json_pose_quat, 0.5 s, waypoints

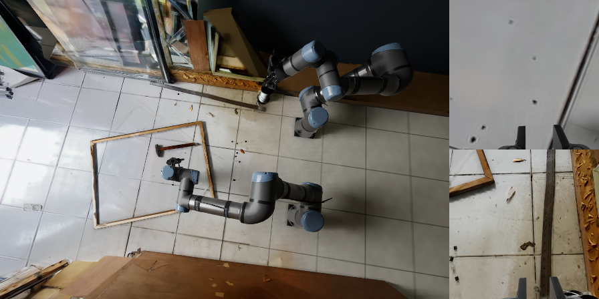R 372 -370 420, 45 -1 -89, -2 -100 0, 22. L 801 161 55, 0 0 -100, -94 -33 0, 26. Camera 505 205 1368, 3 -20 -98, -99 -14 0
{"right": {"position": [0.372, -0.370, 0.420], "rotation": [0.003, 0.973, -0.009, 0.229], "gripper": 0.022}, "left": {"position": [0.801, 0.161, 0.055], "rotation": [0.001, 0.816, -0.578, 0.002], "gripper": 0.026}}

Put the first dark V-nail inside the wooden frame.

{"left": {"position": [0.586, 0.041, 0.075], "rotation": [0.001, 0.848, -0.531, 0.002]}}
